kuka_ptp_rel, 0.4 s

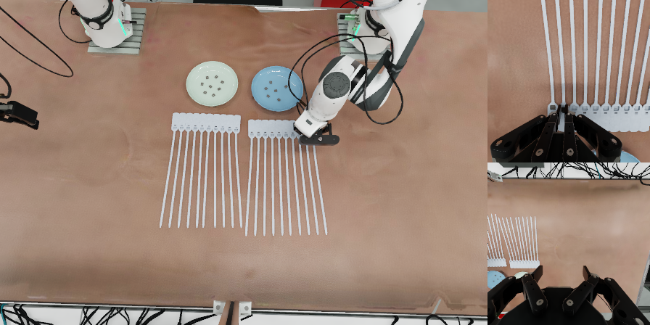R joints 5 8 0 -89 0 93 6, 579 -482 409, -9 0 -100, -3 -100 1, 89. L joints -21 23 -10 -135 6 155 -37, 418 258 20, -2 0 -100, 0 -100 0, 12. Camera 860 20 1022, -31 1 -95, -2 100 1

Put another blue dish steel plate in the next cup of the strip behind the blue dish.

L: GRIP(11.6)
